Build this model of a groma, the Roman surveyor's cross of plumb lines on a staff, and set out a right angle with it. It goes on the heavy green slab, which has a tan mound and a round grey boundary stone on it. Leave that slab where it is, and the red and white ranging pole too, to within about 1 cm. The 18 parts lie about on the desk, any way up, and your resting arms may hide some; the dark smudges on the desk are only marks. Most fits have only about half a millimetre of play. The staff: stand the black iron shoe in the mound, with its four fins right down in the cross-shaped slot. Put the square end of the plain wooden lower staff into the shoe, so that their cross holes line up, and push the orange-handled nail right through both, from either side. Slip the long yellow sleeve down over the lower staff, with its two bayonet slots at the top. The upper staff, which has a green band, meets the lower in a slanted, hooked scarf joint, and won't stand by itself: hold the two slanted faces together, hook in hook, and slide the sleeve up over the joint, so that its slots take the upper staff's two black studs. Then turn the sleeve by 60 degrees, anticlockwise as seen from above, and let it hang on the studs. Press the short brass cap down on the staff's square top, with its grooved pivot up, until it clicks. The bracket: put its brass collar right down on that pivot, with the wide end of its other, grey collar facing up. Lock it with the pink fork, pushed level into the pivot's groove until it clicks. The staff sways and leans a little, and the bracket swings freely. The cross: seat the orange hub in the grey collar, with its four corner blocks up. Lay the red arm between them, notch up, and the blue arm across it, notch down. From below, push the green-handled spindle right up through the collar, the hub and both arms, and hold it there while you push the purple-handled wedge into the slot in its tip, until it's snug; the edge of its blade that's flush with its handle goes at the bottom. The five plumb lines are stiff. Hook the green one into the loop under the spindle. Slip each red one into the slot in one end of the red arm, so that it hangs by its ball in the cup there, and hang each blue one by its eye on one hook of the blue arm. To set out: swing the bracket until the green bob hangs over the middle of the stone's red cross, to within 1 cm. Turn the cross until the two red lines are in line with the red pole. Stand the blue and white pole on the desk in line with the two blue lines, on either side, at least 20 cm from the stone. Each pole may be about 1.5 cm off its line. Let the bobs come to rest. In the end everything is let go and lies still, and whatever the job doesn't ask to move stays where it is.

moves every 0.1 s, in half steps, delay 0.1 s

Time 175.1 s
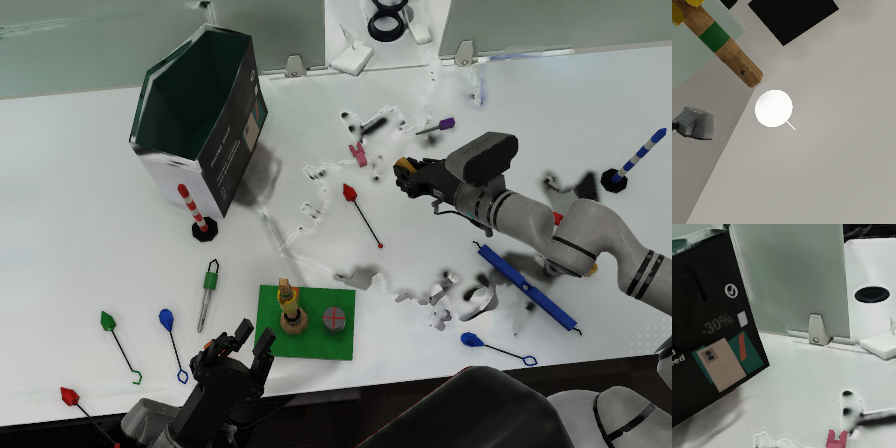C570 R528722356444560557579520557022e618663281 L482666279553459574426435518025e437659184

R481416465467510507490
R473418464469512508490
R469422463469514509490
R466426461469514508490
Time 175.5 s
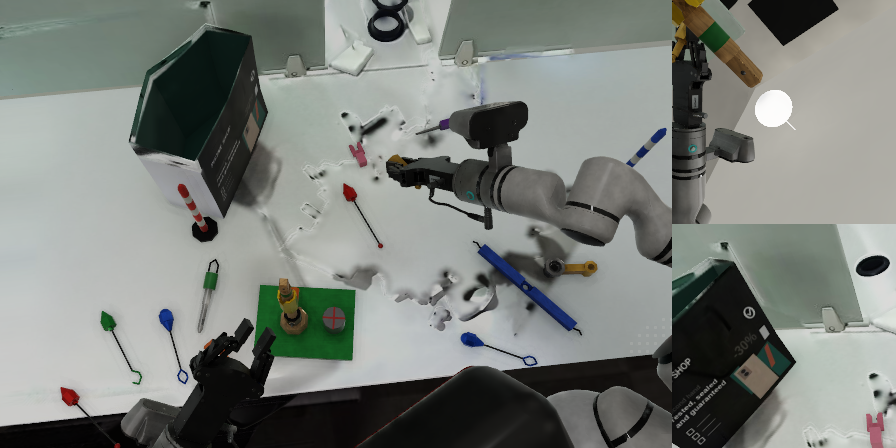C570 R524705348444569546582539542022e619654292 L482666279553459574426435518025e437659184

R464430461471516508490e461468569
R461434462471516508490
R464438465473516505490
R462444464474518505490
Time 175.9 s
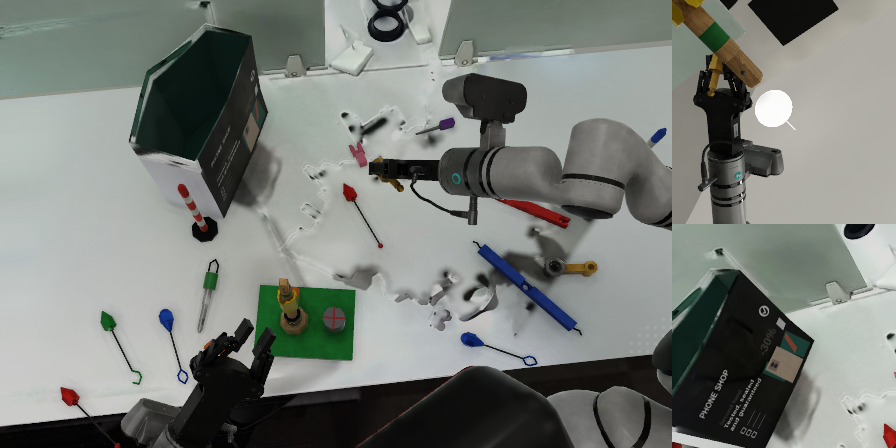C570 R516691340445575536583552518022e611649305 L482666279553459574426435518025e437659184

R460450464474518507490
R464456465473520505490
R466460466473522505490
R466464466473520505490
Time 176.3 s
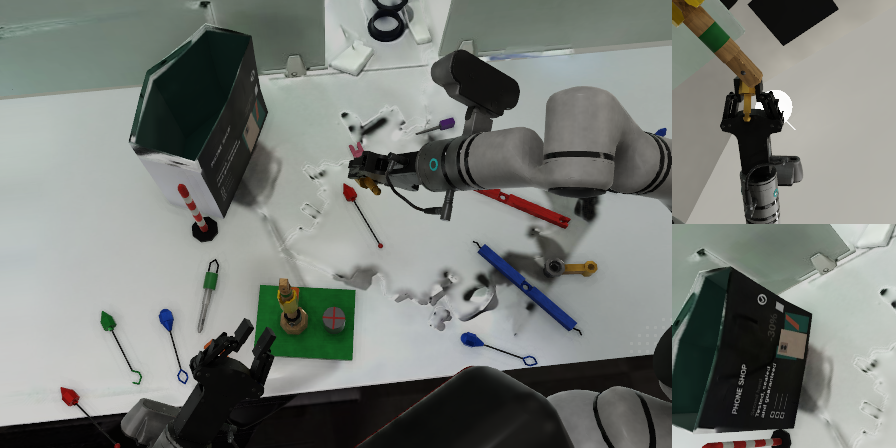C570 R509682333447580529582557492022e598643316 L482666279553459574426435518025e437659184

R470468467473520503490
R472474468473522503490
R474478467473522503490
R478482468471524502490
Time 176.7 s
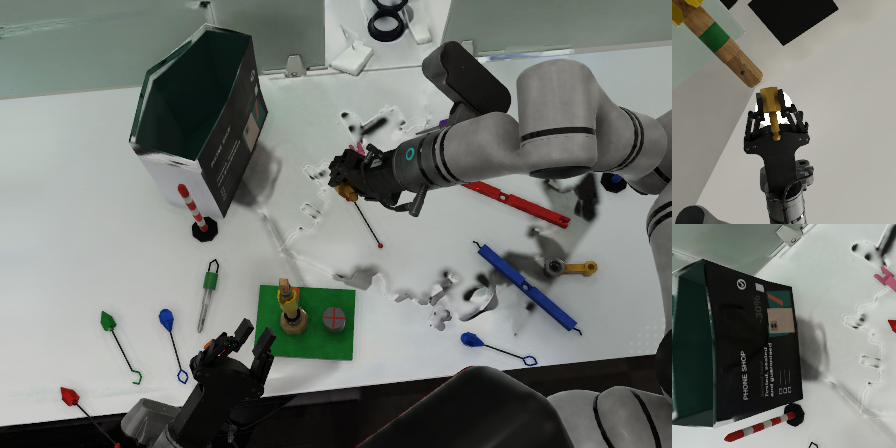C570 R504676327449583522577556469022e587639320 L482666279553459574426435518025e437659184

R477484470474524501490
R477488470474524501490
R480490469474524501490
R482494469474526501490
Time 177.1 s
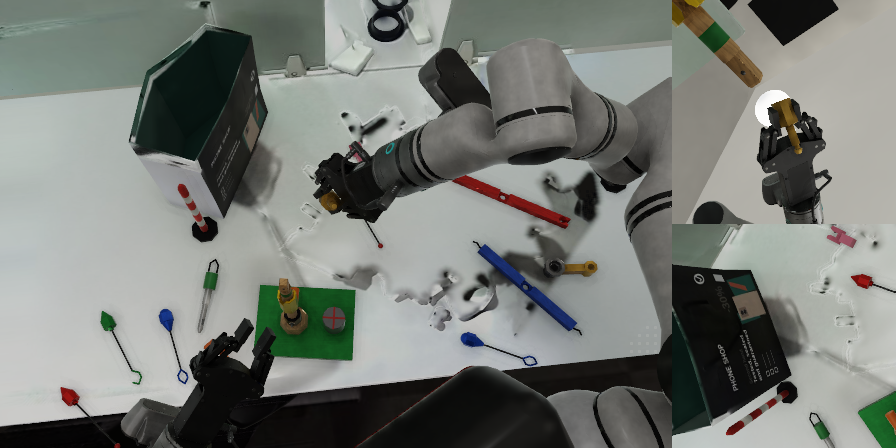C570 R500673321451586514568547444022e577636322 L482666279553459574426435518025e437659184

R482496469476526502490
R482498469476526502490
R482500469476526502490e483492500
R482502469478528502490e485494501
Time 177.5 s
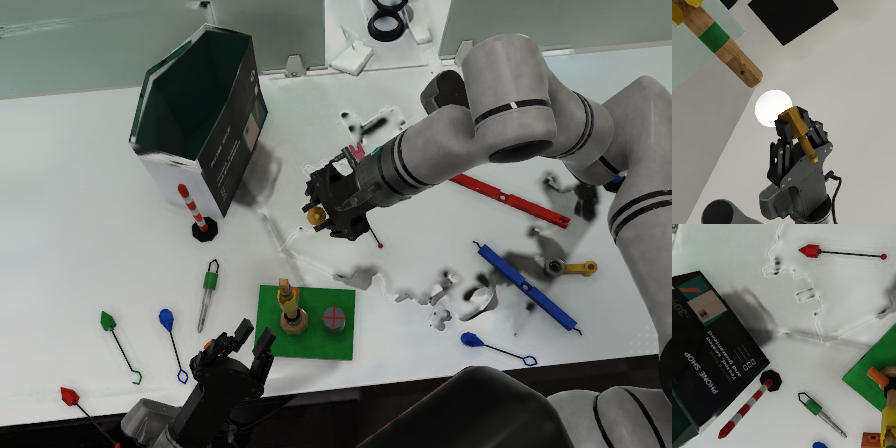C570 R496673314453588507551533420022e570636321 L482666279553459574426435518025e437659184

R482502474480528503490
R480504473480528503490
R481506471480530503490
R481508471481530504490
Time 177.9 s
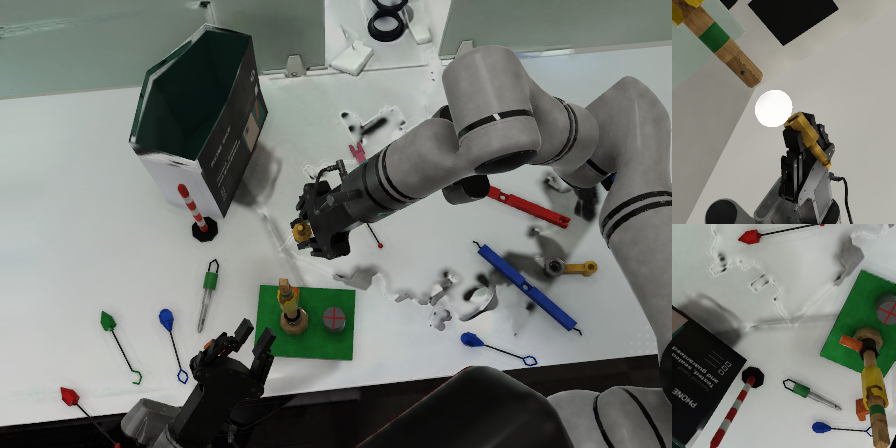C570 R492673308452588503529519406022e567636321 L482666279553459574426435518025e437659184

R479510471481528504490
R481510471484526503490
R484510475486524503490e487504495
R486508480490518503490e493502497
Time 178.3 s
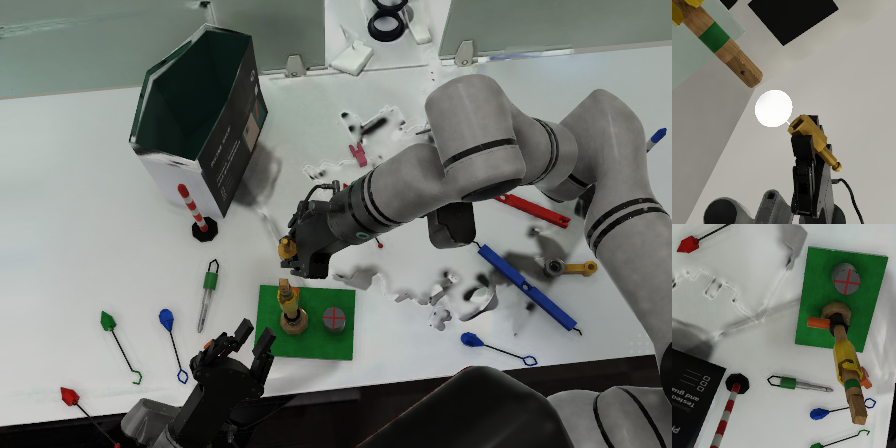C570 R488675304451587502509508401022e563639319 L482666279553459574426435518025e437659184

R491508490495510502490
R495512492496506500490
R497514492496506500490
R496514494
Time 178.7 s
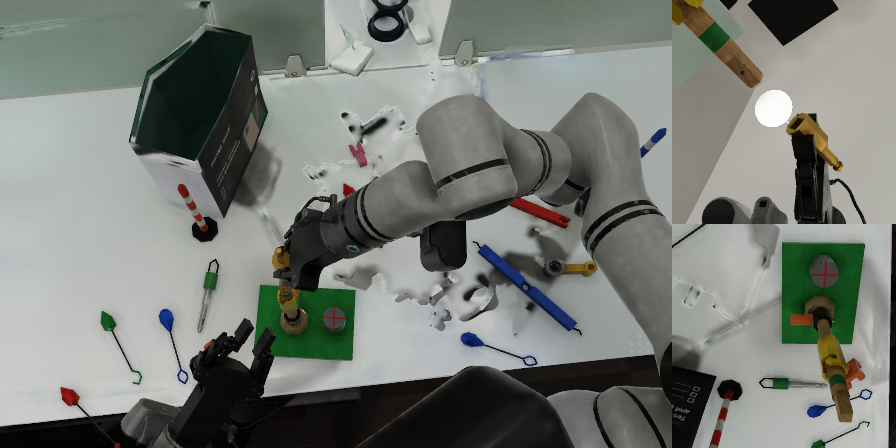C570 R486677301450586502499502400022e562640318 L482666279553459574426435518025e437659184

R496514494497504501490
R498512495496506500490
R500508496
hold
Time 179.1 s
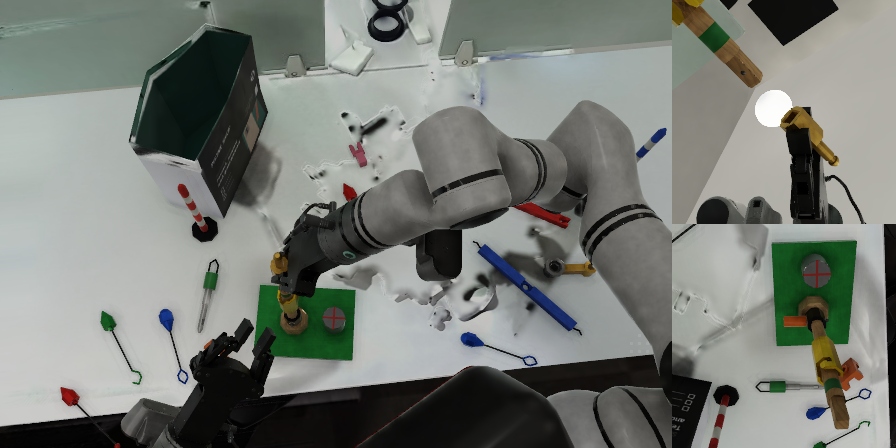C570 R486679300450586502495500400022e562642317 L482666279553459574426435518025e437659184

hold
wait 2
R498498499500482500490
R498494499500466500490
R500492504500466500490
